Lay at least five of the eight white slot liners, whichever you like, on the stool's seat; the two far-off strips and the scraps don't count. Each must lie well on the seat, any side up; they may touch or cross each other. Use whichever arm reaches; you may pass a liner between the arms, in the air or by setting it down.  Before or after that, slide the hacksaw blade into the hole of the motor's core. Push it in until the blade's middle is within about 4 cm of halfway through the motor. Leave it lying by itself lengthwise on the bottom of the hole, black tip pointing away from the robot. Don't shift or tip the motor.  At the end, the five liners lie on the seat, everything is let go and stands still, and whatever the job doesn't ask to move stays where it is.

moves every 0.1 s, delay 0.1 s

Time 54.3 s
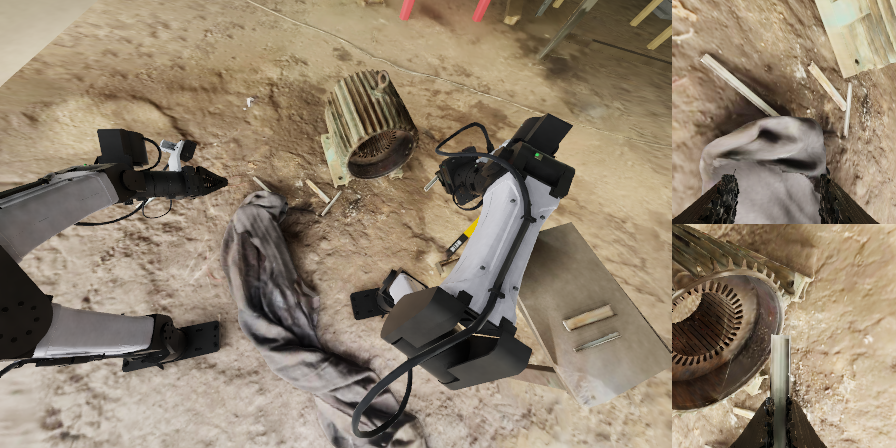C564 R580604332501576565553555435008 L437635340564561546576440475041

R557495445482510487493 L445538485490512527500
R554494442482509488493 L443535482489513526500
R551494440482509489493 L442533480488514525500
R548496437482508491493 L441531476487515524500
R546497436482508493493 L441529474486516523500
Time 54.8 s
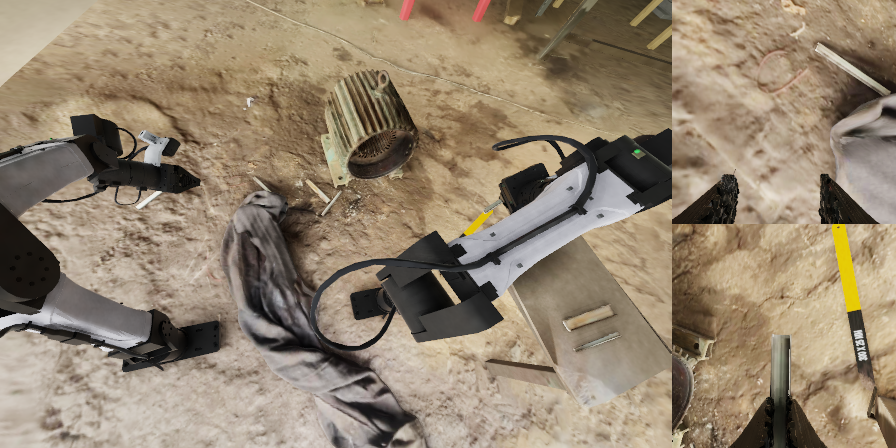C564 R607597310531582548546531417008 L414642344545579542588469465041

R544500433482507495493 L441526472485516522500
R542501431483507496493 L441525470484517521500
R539503429483507497493 L440523469483517520500
R537504429484507497493 L440522469483517519500
R531509437487506498493 L446523470484514516500
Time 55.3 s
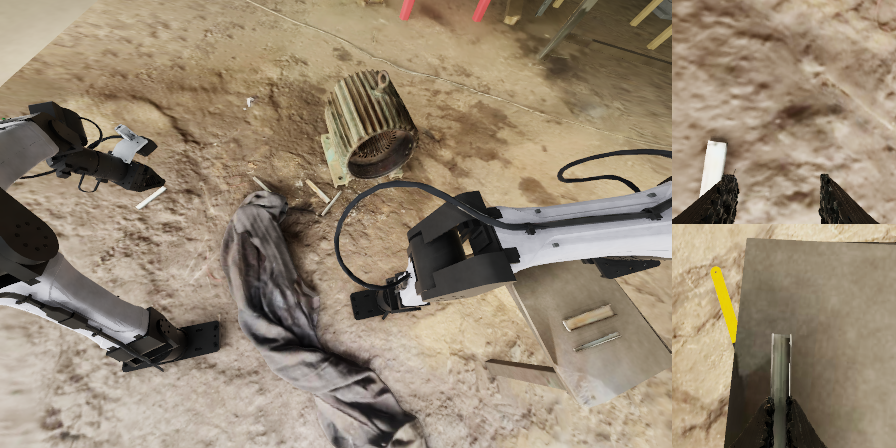C564 R628594281547585524532509406008 L387645345524591535587496451041

R528513444489506498493 L453524471484512513500
R521519462493504499493 L467529472485509508500
R516523475496502499493 L476532475486506504500
R507528488 L490535475487503500500
R501532495500500503493 L497534477488501498500
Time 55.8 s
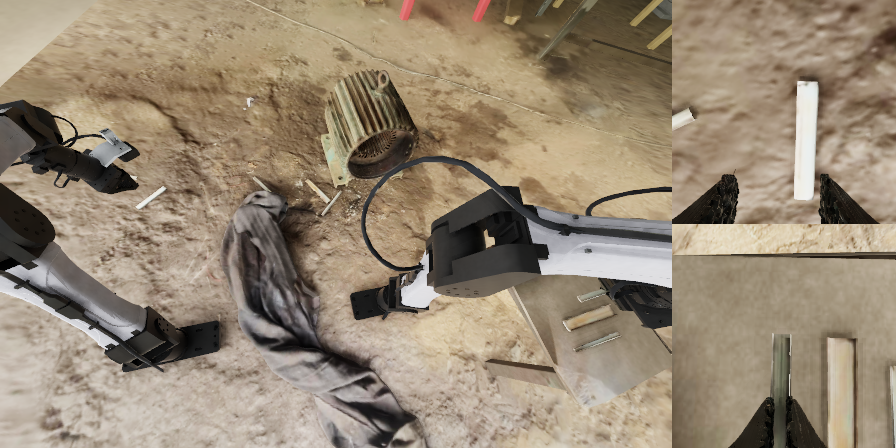C564 R636599266550586512525500403008 L372650343513595529582506443041

R498524498 L502530477489500497500
R496515499501500501493 L504529476489499496500
R496508499 L505528475488499496500
R495506499 L505526475488499496500
R495505499 L504524476488499496500
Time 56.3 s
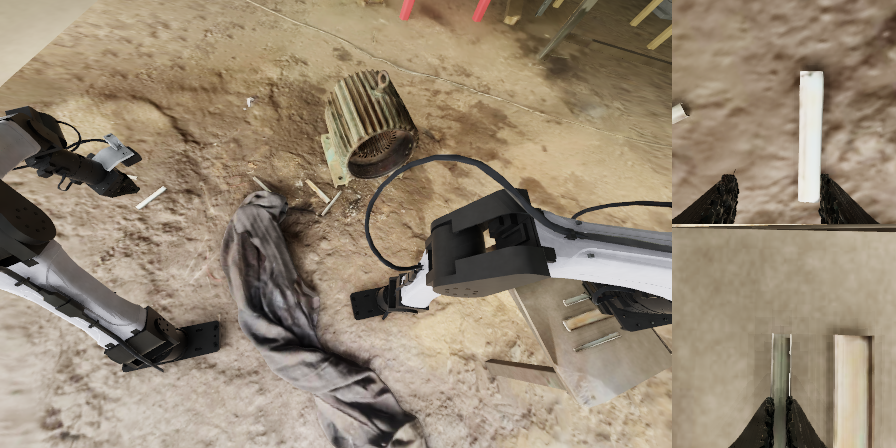C564 R636604266548587512525500403008 L372652343512595529581507442041

R495506499 L505524476489499496500
R495506500 L505524476489499496500
R495506500 L505524476489499496500
R496505500 L504520479490499496500
R498502500 L503512484492499497500
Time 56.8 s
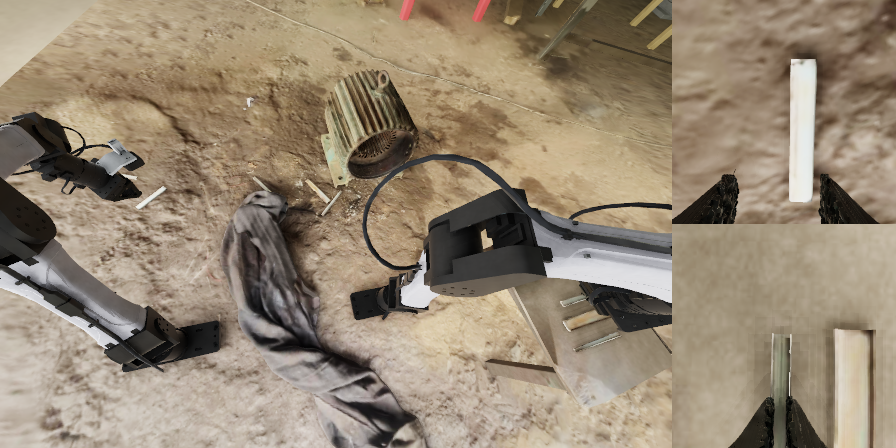C564 R635605265547587512524500403008 L372657340514596524582503442041

L503505489495499498500
L505501492496500498500
L505500494498500498500
L503499497
L502499499
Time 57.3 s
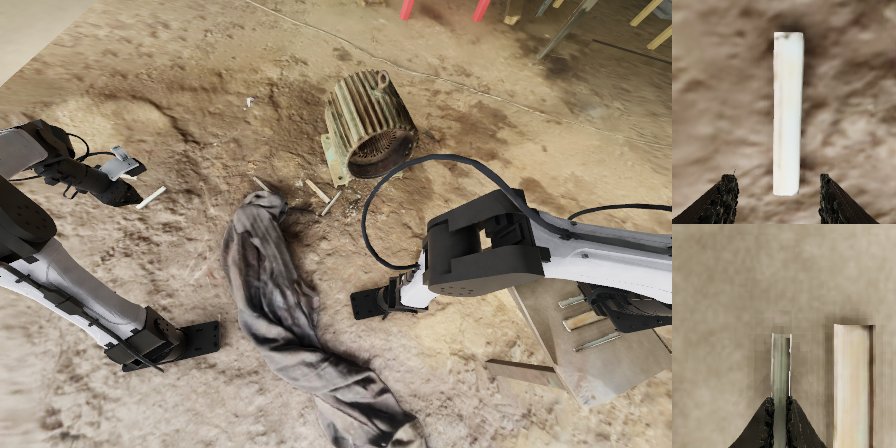C564 R635606265547587512524500403008 L372658338515597519582499443041

L501498500
L500498501
L500498501
L500498501
L500498501
L500498501
L500498501
L500498501
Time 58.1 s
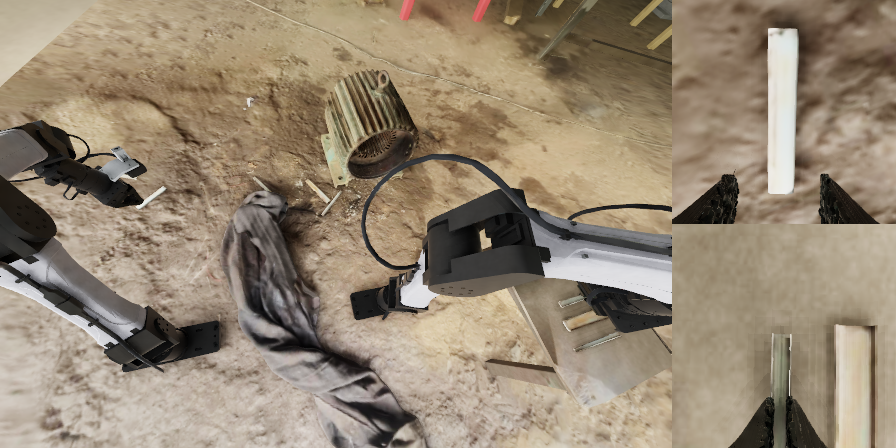C564 R635605266548587513524501403008 L372659337515597519582498443041

L501498501
L501498502
L500498502
L500497502
L500497502
R499500500500500501516 L500500502
R499500500500500501516 L501504502
R499500500500500501513 L501505501
R499500500 L500507502
L499507504
L498507506
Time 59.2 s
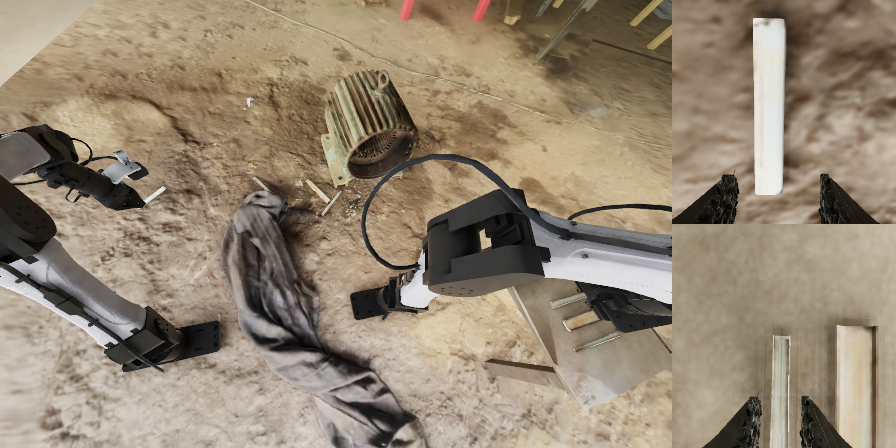C564 R635605266548587513524501403022 L374660336517597517582496443041

L497509506
L497509507503500502500
L497509507503500501500
L497511507
L497512507
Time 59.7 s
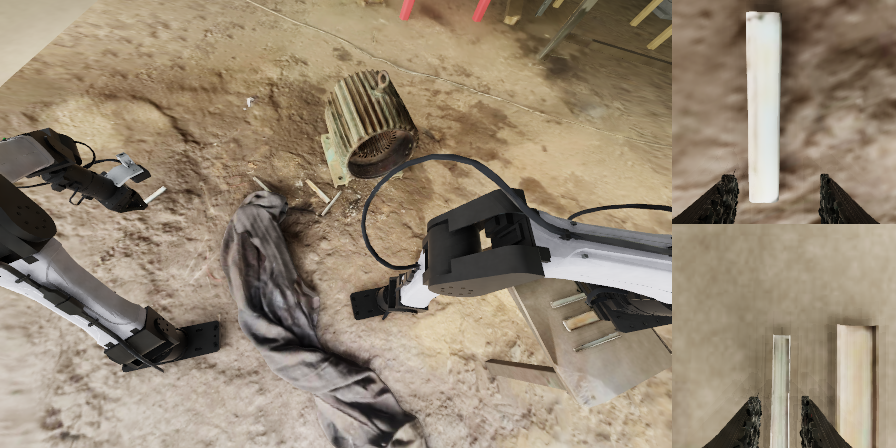C564 R634606266547587513524501403022 L374662335517597517582496443041

L497514506
L498515506
L497517506
L498518506
L498518505
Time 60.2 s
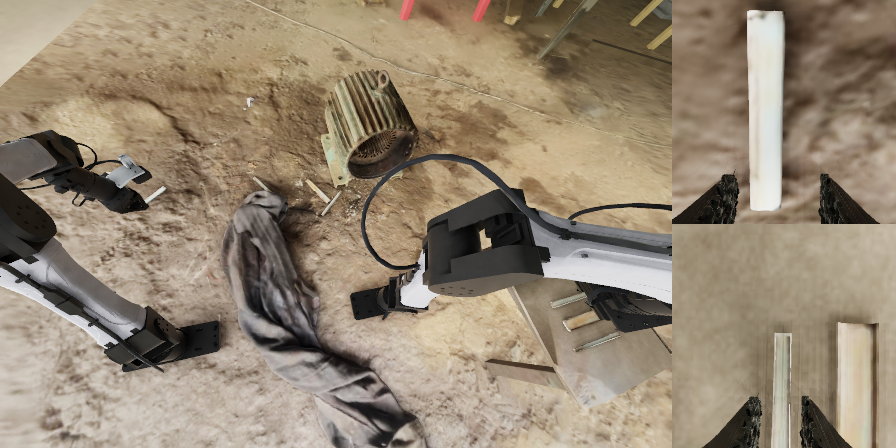C564 R634605266547587513524501403022 L374664336516597519582498443041

L498518505
L498517505
L498516504
L499517504
R500500500 L500500500
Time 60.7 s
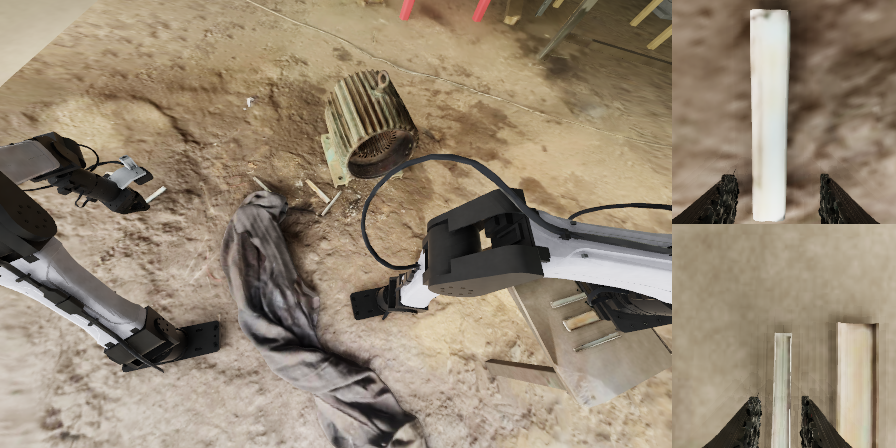C564 R634605266547587513524501403022 L373665336516597520582498443041

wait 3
L499501501
L500503501
L500502501500500500460
L500502501500500500460
L500502501500500500481
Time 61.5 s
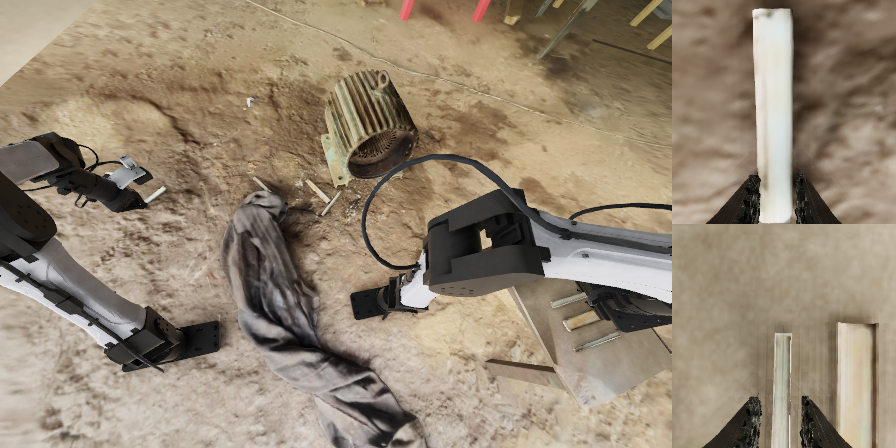C564 R634605266547587513524501403022 L373665336516597520582498443014

L500503501500500500487
L500502502500500500487
L500502501500500500487
L500502501
L500502501
L500502501
L500502501
L500502501
L500502501
L500502501
L500502501
L500502501
L500502501
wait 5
R497497500500500501500 L502498498
R495495501501500503500 L503494496498499498490
R493487507502500503500 L508482497499497497490
R491481512504500503500 L513469499500495495490
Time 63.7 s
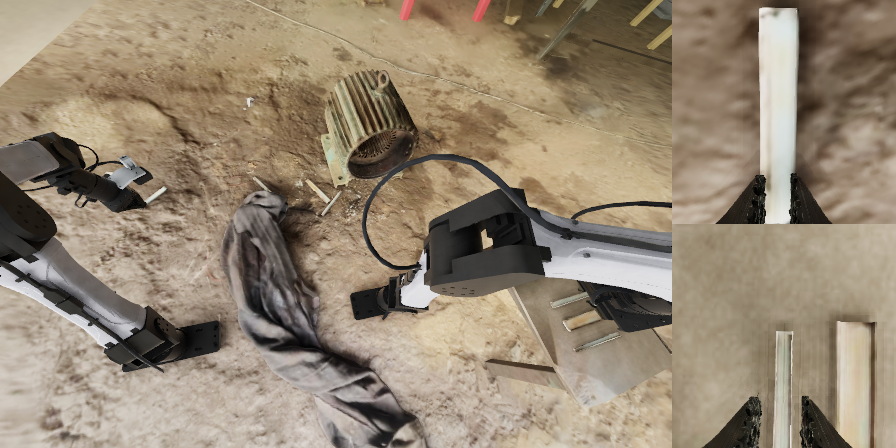C564 R634603266546588513524501403022 L373665336516597520582498443014

R485481527507499503540 L526453503503490492490
R480483541511498503540 L535437508507487489490
R471491559514496505533 L552428513511483486490
R464492567517495505514 L564425514514481483490
R456492571518494504507 L574437509512480478490
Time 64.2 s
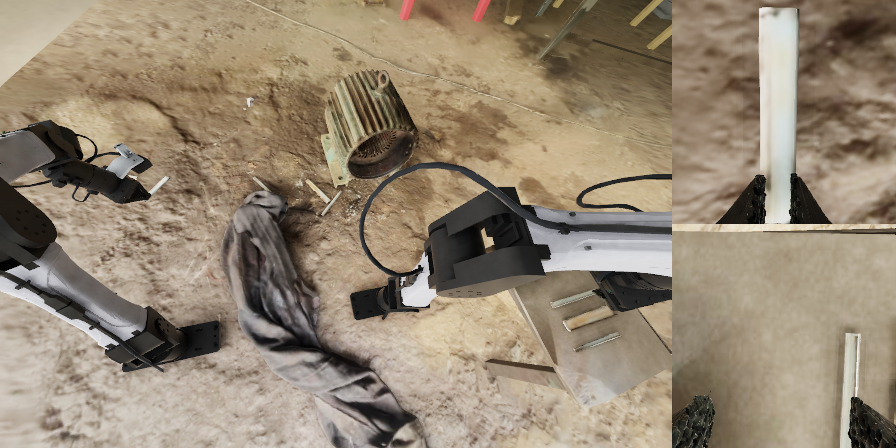C564 R629597281542588523531510405074 L386651340525593528588491454014

R451498569519494506500 L578450507510480475490
R449505566519493509500 L576460508508480473490
R450507565519493511500 L574462510508481472490
R449509563519492512500 L570461509508482471490
R450508562519491511500 L568459508509483470490
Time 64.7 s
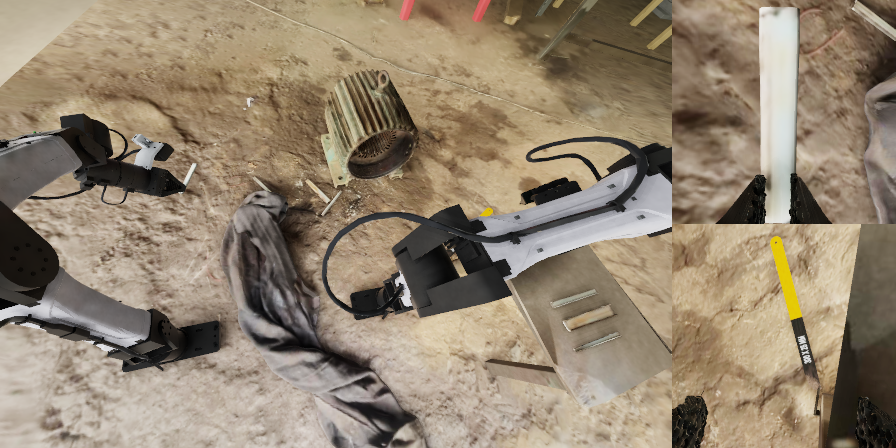C564 R609598308528585545542531415074 L417643339546581537588463472014

R449507560520491511500 L565458506508484469490
R448506559520491512500 L564456505507486469490
R445505556520490513500 L561452503507488469490
R443504554520489514500 L559450501506490468490
R439503551520489515500 L555446497506492468490
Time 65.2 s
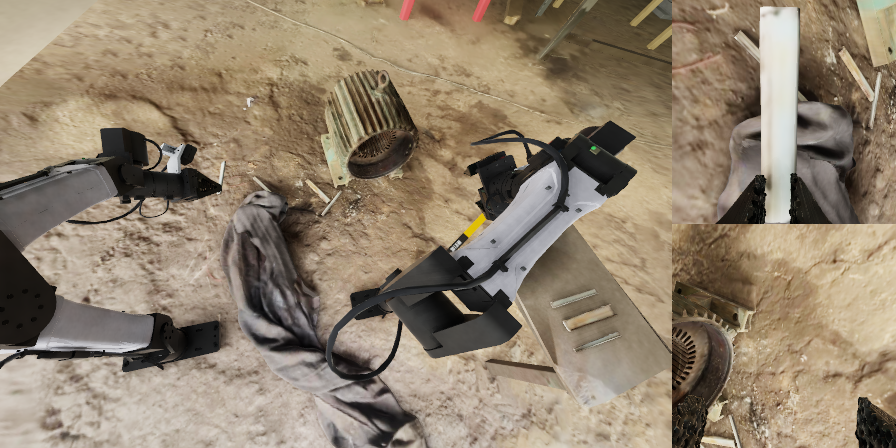C564 R586604329504579561549552430074 L442637337565562544573433486014

R437501549520488516500 L552444494505494467490
R433497544519487517500 L549440490505496467490
R432494541519487518500 L547437486504497467490
R428491535519486519500 L542434482504499467490
R426489530519485521500 L539431479503500467490
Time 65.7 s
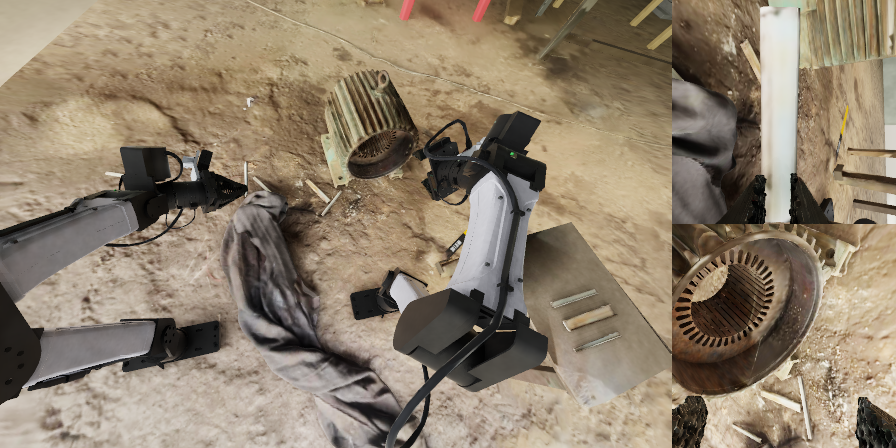C564 R558609343474567570548571449074 L462626330581537545544410496014

R424485522519484522500 L534431475502501467490
R423481516519484522500 L531430471501502467490
R422477507519483523500 L526435472502502471490
R423473501519483523500 L523439475503502474490
R426470492519483524500 L520450482505502481490
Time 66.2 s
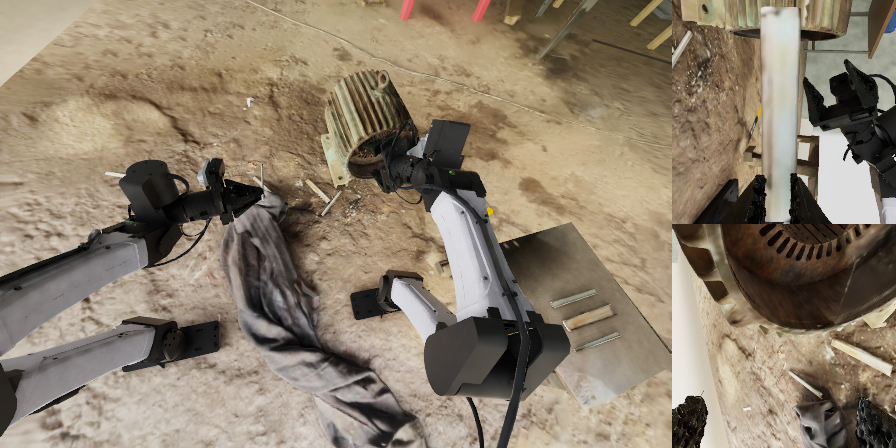C564 R527610347443548567538587469074 L474613320591512540511401506014

R429467484519482525500 L518460488507501486490
R434464475518482526500 L513468494508499492490
R438461469518482527500 L509476497508498495490
R445460463517483526500 L503480501508496497490
R451460459516483526500 L499481503508495497490
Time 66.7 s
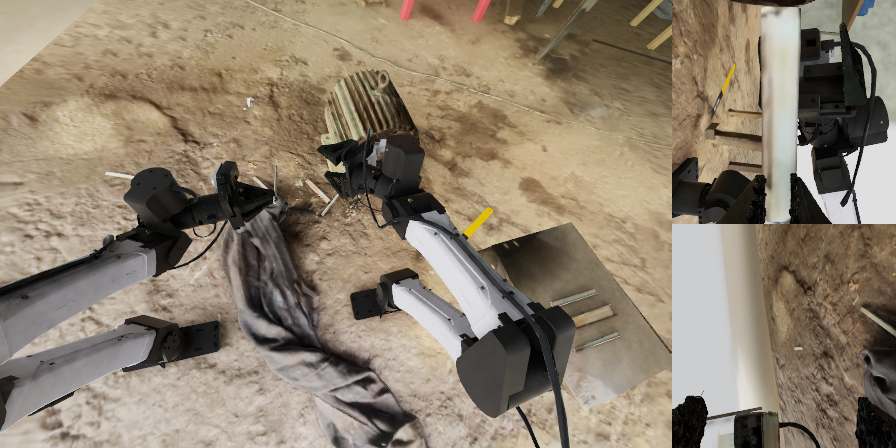C564 R499606336418523553519597486074 L481608315594505534502400508014

R458464466515488523500 L498481504508495497490
R462470474513491520500 L497481504509495497490
R467480490510496514500 L497481504509495497490
R470490503507500510500 L497481504509495497490
R477496509506502507500 L498483502507496498490
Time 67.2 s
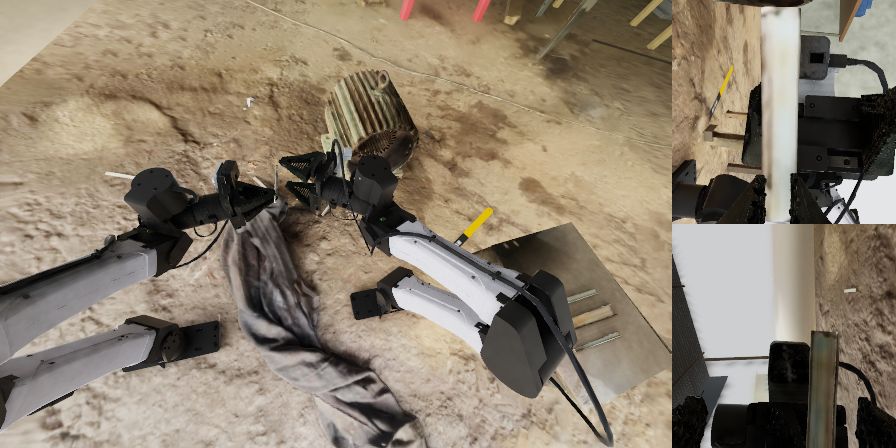C564 R481604326408507538506600494074 L481607316593503536501400506014

R480495509506503506500 L498486500506497498490
R487489507506503506500 L499490499504498499490
R491485505506502506500 L499494499
R496480504507502507500
R498478504507502507500
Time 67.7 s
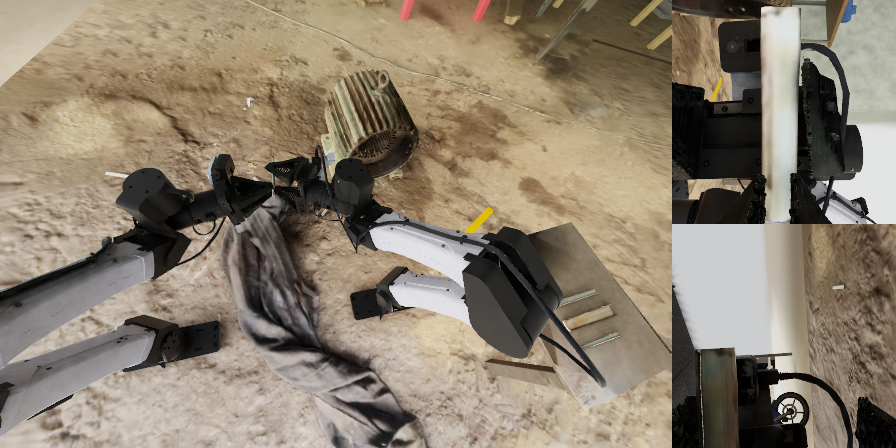C564 R476610328408510537508599492074 L480603317592500539500400500014

R499478502507502507460 L500502499
R499479502506502507460 L500502499
R499481502505502506460
R500489501503502504464 L500498500
R501492501502502503474 L500497500
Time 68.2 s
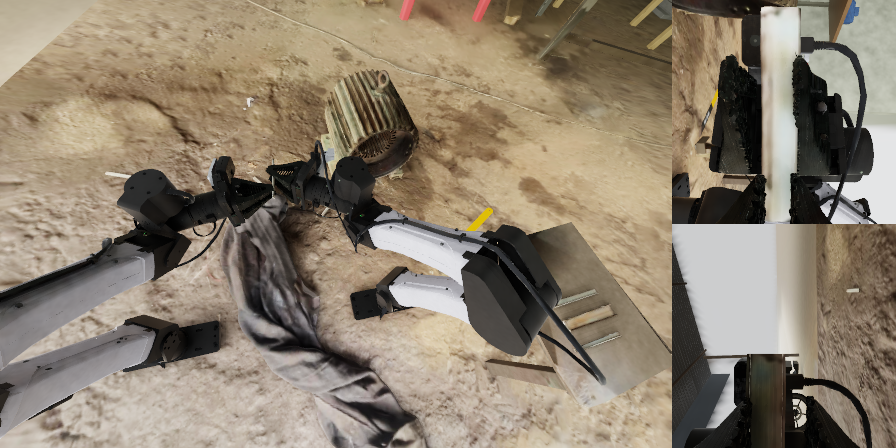C564 R475605328408504538503600497014 L480604317592501539500400502014

R501497501501502501486 L501496500
R501497501501502501486 L501497500
R501497501501502501486 L501497500
R501498501 L501497500
R501498500 L501497500
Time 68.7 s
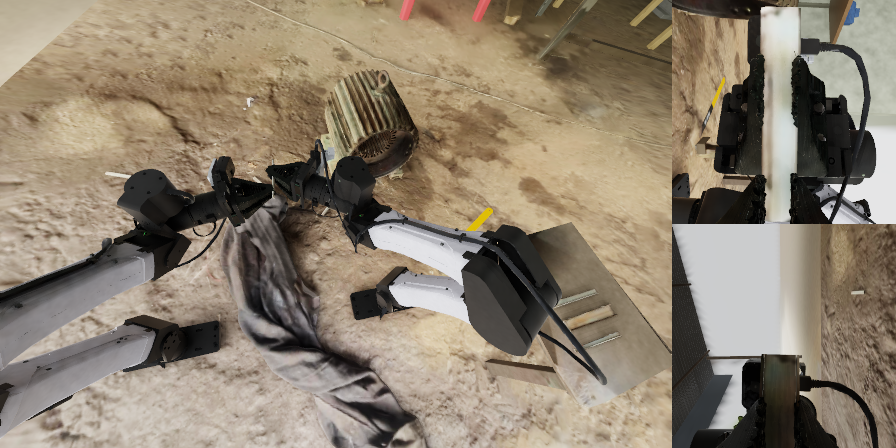C564 R475605328408504538503600497014 L480604317592501539500400502014

R501498500 L501497500
R501498500 L501497499
R502498500 L501497500
R502498500 L501497499
R502498500 L501497499
R502498500 L501497500
R502499500 L501497500
R501499500 L501498500
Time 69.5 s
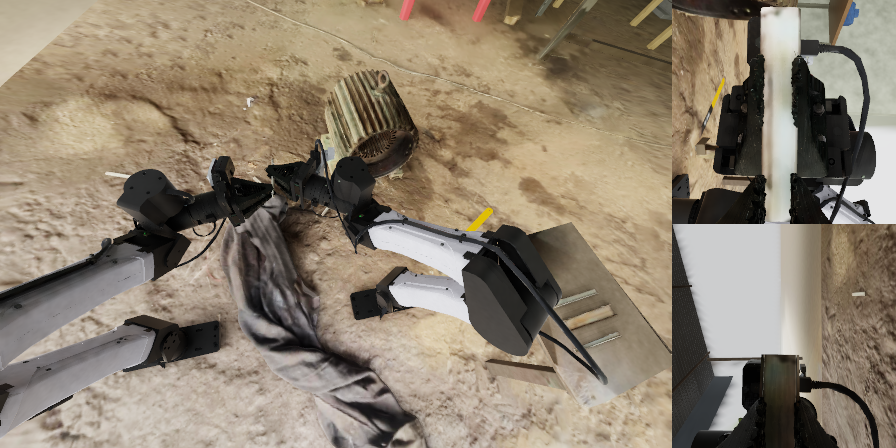C564 R475605328408503539502600497014 L480604317592501539500400502014

L501498500
L500498501
L500498501
hold
hold
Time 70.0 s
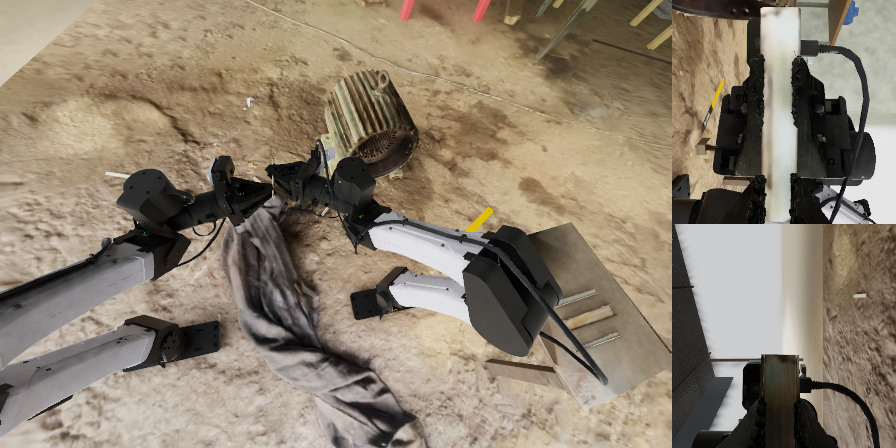C564 R475604328408503540502600498014 L480604317592501539500400501014

hold
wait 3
L500500500500501500514
R500502500 L500500500500501500514
R500502500 L500501500499501500512
L500504499
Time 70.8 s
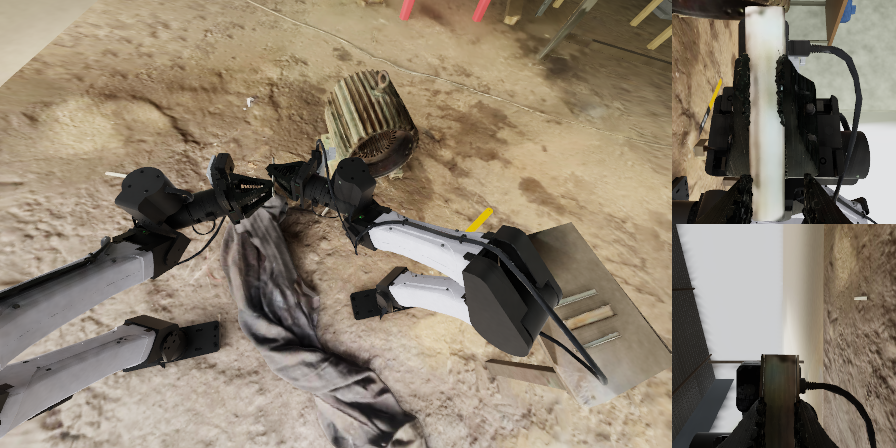C564 R475604329409502541502600498014 L480602317592500539500400499027

L500505499
L500505499
R503505496498498498490 L497506496
R507510494497497496490 L494507493497502500500
R519519496495499491490 L485511493495501501500
R529528500493501486490 L475514495494498502500
R541532510491505481490 L466522504490492505510
